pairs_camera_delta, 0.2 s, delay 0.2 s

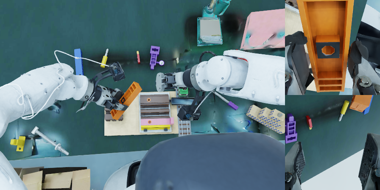R 75 -36 818, -56 10 82, -83 -2 -56, 60. L -74 30 908, 71 29 64, 37 61 -70, 39. Camera 1050, 0 -26 -97

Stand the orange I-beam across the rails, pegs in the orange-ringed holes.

R: rotation rx=+0.0 ry=+0.0 rz=-0.1 grip=-1 | L: position x=+56 y=-3 z=-20 rotation rx=-7.3 ry=+2.0 rz=-15.5 grip=-39
